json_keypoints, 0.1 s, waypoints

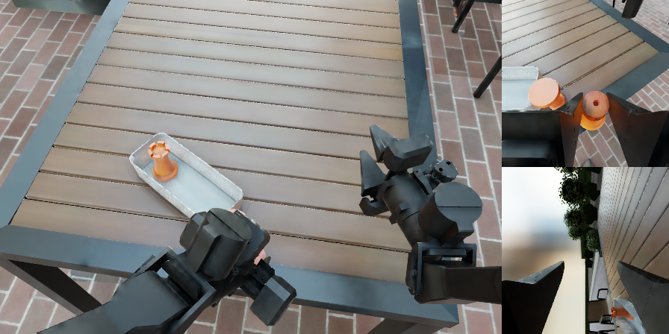R 484 -162 200, 92 39 0, 0 0 -100, 65. L 307 14 126, 57 -43 -70, -62 -79 -1, 24. Camera 74 7 728, 55 4 -83, 7 -100 0
{"right": {"points": [373.3, -208.9, 200.3, 483.8, -162.4, 242.9, 483.9, -162.3, 158.1]}, "left": {"points": [238.8, 66.0, 210.8, 293.2, -3.0, 126.1, 320.1, 31.4, 126.6]}}

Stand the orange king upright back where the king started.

{"right": {"points": [373.9, -209.0, 199.8, 484.4, -162.6, 242.7, 484.7, -162.5, 157.6]}, "left": {"points": [238.8, 66.1, 202.3, 296.6, 1.6, 117.7, 316.5, 27.0, 118.0]}}
